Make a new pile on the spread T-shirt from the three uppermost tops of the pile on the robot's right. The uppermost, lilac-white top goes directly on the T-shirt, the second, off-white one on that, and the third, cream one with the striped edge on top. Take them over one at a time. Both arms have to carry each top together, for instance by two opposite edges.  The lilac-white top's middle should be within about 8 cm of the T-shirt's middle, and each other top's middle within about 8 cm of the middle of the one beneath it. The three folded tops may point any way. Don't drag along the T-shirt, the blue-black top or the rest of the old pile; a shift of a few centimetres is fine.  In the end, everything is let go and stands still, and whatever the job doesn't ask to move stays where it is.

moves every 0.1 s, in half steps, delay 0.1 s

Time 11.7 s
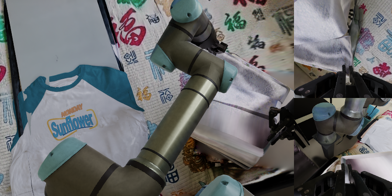C567 R595753327461584461416486553009 L558754403540590515420527553010

R479500501498494501490 L465496493499494502490
R481500501498494501490 L465494493
R479500501498494501490 L465496493500494500490
R481500501 L469494494
R481498501499496502490 L469496494499494502490
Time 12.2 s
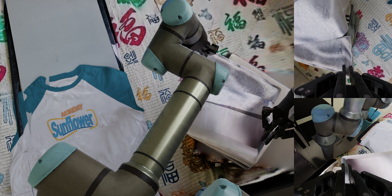C567 R590753327462582458414486550010 L551754401539591516417527549010

R479498501498496501490 L469494494499496502490
R479498501498494501490 L465496493498494501490
R479500501498494501490 L465496493
R481500501499494502490 L465496493498494499490
R479500501498494501490 L465496493
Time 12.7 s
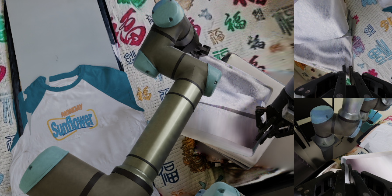C567 R587753327463582456413486547009 L544755400537592516415527546010

R479500501 L465494493499494502490
R479498501498496501490 L470494494
R481498501499496502490 L469496494499494502490
R479498501498494501490 L467498493
R479500501498494501490 L465496493498494499490
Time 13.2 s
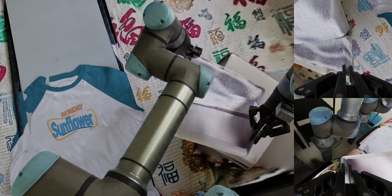C567 R582753328464581453411485544009 L537755398535592516413526542010

R479500501498494501490 L467494493500494500490
R481498501 L467494491499494502490
R479498503498494501490 L465496493499494502490
R479498503 L465496493
R481500501498494501490 L467498493498494499490
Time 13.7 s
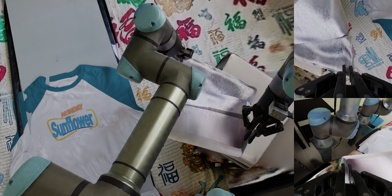C567 R577753328465580450409485540009 L529755397534593516411526538009

R482500499 L469496492
R481500501498494501490 L469496494499494502490
R479498501 L465496493499494502490
R479498501498494501490 L465496493499494502490
R479498501499496502490 L465496491498494499490
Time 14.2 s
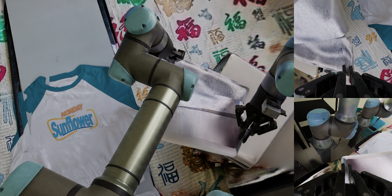C567 R573753328467579448408485537009 L522756395532593516410525534009

R479498501498494501490 L465496493498494501490
R479500501498494501490 L465496493498494501490
R481500501 L467498493
R481500501499496502490 L467498493500496500490
R479500501 L467498493
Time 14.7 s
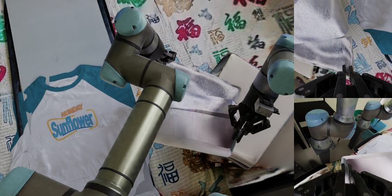C567 R569753328468578446407485534009 L516756394531594516408525531009

R477502500498496501490 L465498493500494500490
R476502498498496501490 L465500493
R476504498498494501490 L464500495499494502490
R475502500 L464500495
R477504500498496501490 L464498495499496502490
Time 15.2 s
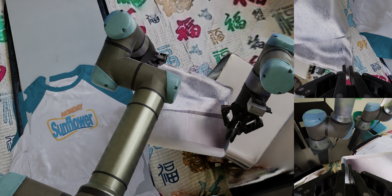C567 R564753328469577445406484531009 L509757392530594516407525528009

R480502499 L469500494
R480504497 L468500496
R476506496498498499490 L468504496500498500490
R474508497 L464504497
R472508497498496499490 L464504497500496500490
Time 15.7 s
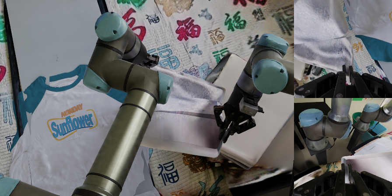C567 R559754328469576443406484529009 L502759391529594516407525526009

R474508497 L464504495
R472510497 L464504495
R474508497500498500490 L464504495501498502490
R476508496 L468502498
R476508496 L469502498
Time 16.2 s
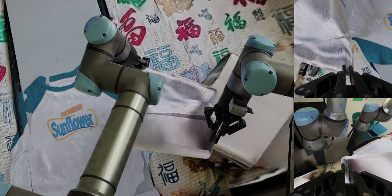C567 R553756328470576443405484528009 L495760390528595516406524524010

R474510495 L468504498
R470510494 L464506497
R470512494498498501490 L464508497
R470512494 L466508497
R470512496 L466508497500498500490
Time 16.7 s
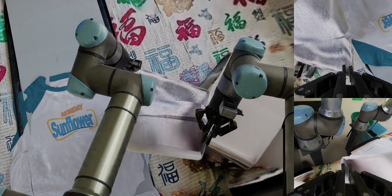C567 R546759327470576442405483527009 L488763389528595516406524524010

R470512496 L466506497
R474512495 L468504498
R474512495 L470506496
R472512495 L468506496
R470512496 L466508497
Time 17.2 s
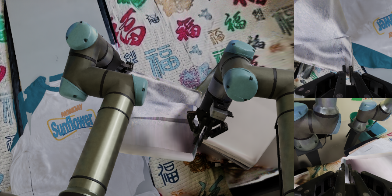C567 R540761327470576442405483527009 L482765388528595515406524524010

R470512494 L466508495
R470512494 L466506497
R470512494 L466508495
R470512496 L466506497502498501490
R474512495 L470506496
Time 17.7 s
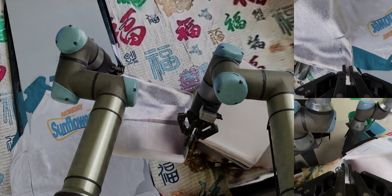C567 R534764326470576442405483527009 L475768387528595515406524523010

R472512495 L469506498
R472512495498498499490 L468506498
R470512496 L466508497
R470512494 L466508495
R470512496 L466510497
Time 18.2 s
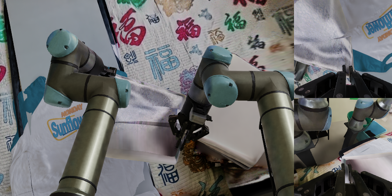C567 R527767325471576442405483526009 L468771386528595516406524523010

R469512494 L466510497
R470512496 L468510498
R474510495 L470510496
R474512495 L470510496500498500490
R472512495 L470510496
